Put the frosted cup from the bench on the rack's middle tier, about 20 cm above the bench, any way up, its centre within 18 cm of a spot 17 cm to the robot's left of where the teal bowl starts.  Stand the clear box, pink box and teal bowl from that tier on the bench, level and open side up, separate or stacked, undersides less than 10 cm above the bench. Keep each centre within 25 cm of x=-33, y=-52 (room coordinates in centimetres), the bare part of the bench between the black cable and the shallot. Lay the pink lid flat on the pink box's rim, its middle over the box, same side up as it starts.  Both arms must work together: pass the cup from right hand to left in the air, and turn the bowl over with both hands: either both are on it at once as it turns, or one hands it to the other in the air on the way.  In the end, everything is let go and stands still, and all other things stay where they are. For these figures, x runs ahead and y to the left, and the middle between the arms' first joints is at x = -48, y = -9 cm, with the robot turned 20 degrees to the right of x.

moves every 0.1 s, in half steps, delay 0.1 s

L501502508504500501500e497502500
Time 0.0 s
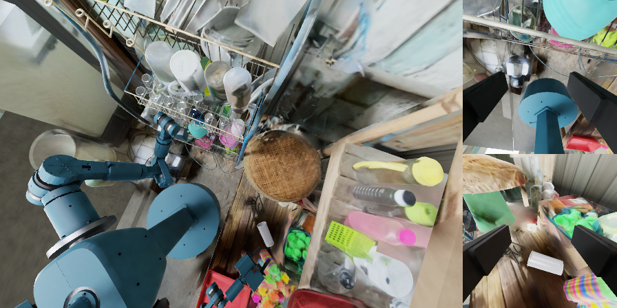C581 R545738147573537557563496422072e432720055 L416739312495600496598504482073e398715266

L502508534518498503500e483512502
L506514560534498506500e469522501
L513514578546500505500e454530500
L526506584556504503500e446536498
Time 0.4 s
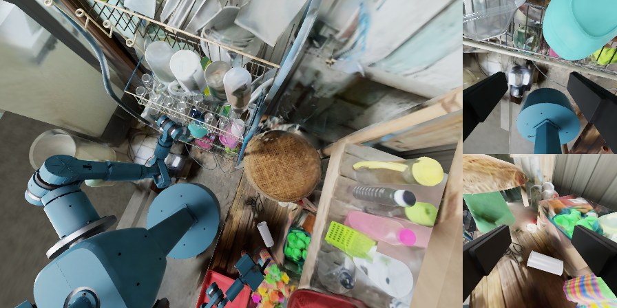C581 R545738147573537557563496422072e432720055 L419740321494599513598508484073e395718266

L543498579561510499500e440538496
L560490564560516494500e436536494
L573484539556522490500e436534494
L579482513549526489500e441528492
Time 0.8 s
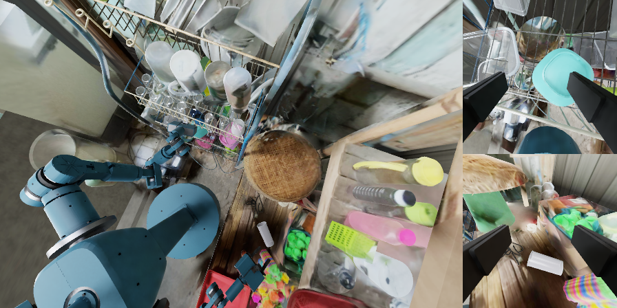C581 R545738147573537557563496422072e432720055 L431738336501584555598511481073e383725265

L576482490539528489500e448524492
L561488479527524491500e458518493
L535494484516514495500e472510496
L509500495507506500500e486504499
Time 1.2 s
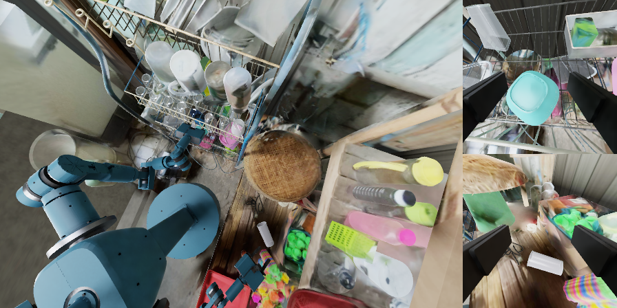C581 R545738147573537557563496422072e432720055 L446735334519567572594509467073e374729264

hold
L496500502
L496500502
L496500502
hold
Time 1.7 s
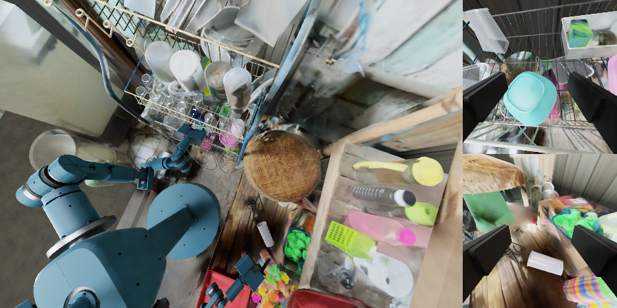C581 R545738147573537557563496422072e432720055 L447735334520565573594510466073e373730264

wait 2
L499502504501500498500e496502499
L497506513504502495500e480506500
L496512522508504493500e459510501
L491518528512508491500e442514500
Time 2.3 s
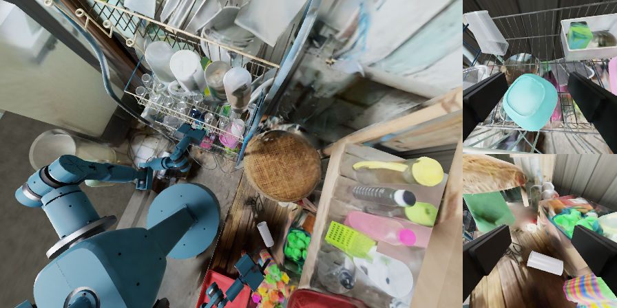C581 R545738147573537557563496422072e432720055 L447736337523562575593508464073e368731264

L487520533514512488500e424516500
L484520533515514487500e413514501
L482518529517518488500e405510502
L483514522517522488500e400504501
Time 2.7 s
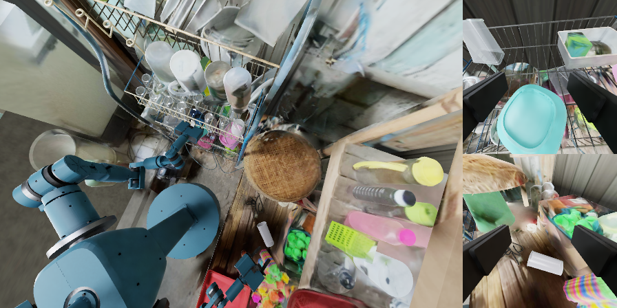C581 R545738147573537557563496422072e432720055 L445739343536551578590504456073e354733264

L483512509515524487500e399500500
L483508499514526488500e400494501
L484506488513526490500e405490502
L486504479510526490500e413486501
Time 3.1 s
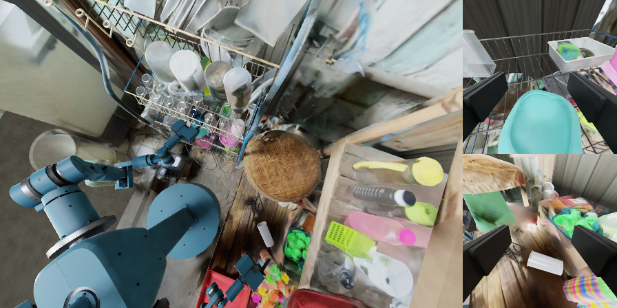C581 R545738147573537557563496422072e432720055 L443740344555537575580500440073e333733264

L487504475508526493500e423484501
L488502476505522494500e438484502
L491502478502516497500e456488501
L493502487503510500500e474492500
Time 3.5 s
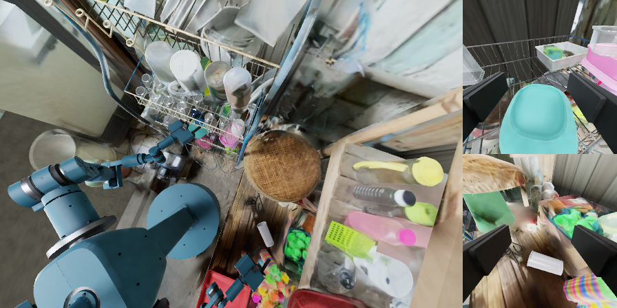C581 R545738147573537557563496422072e432720055 L441740339570530565569499427073e319730264

L498500496e490496500
hold
hold
hold
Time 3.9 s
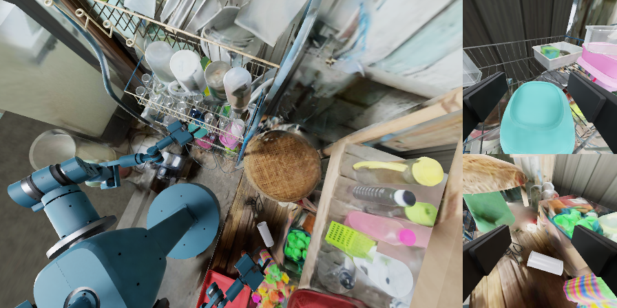C581 R545738147573537557563496422072e432720055 L441740338572529563566500425073e316730264

hold
L499514502496500502500e507504488
L499538502491500508500e519510472
L499542502491502508500e522510471
L502520501e512506484
L500504500
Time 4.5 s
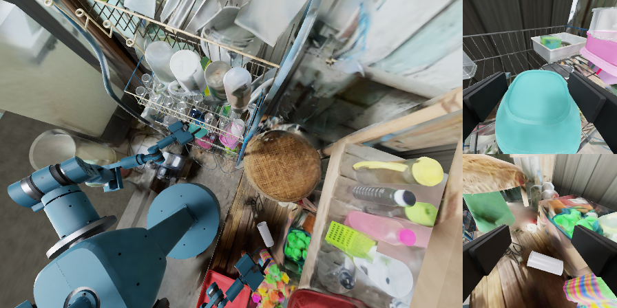C581 R545738147573537557563496422072e432720055 L441746338571535561565499424073e319731260

hold
hold
hold
R500500500500500500469 L502500501500500500482
R500500500500500500469 L500498500500500500482
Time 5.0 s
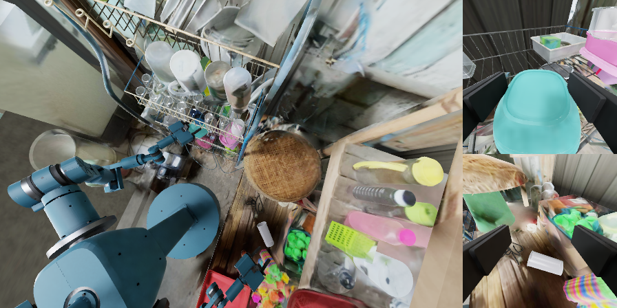C581 R545738147573537557563496422061e433720054 L441746338571535561565499424069e319731260

R500498500500500500481 L500498500500500500487
R500500500500500500495e514498485 L500500500500500500488
Re514498485 L500500500500500500488
hold
